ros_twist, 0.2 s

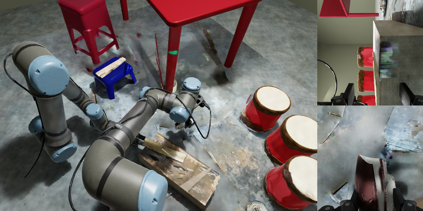R 642 8 129, 0 0 -100, 13 -99 0, 53. L 414 28 99, 58 -81 0, 0 0 -100, 68. Camera 260 -400 1034, 29 51 -81, 87 -49 0

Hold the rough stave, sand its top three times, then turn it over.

right_twist: {linear: {x: 0.000, y: 0.000, z: 0.000}, angular: {x: 0.00, y: 0.00, z: 0.00}}
right_gripper: {position: 0.012}
left_twist: {linear: {x: 0.000, y: 0.000, z: 0.000}, angular: {x: 0.00, y: 0.00, z: 0.00}}
left_gripper: {position: 0.068}
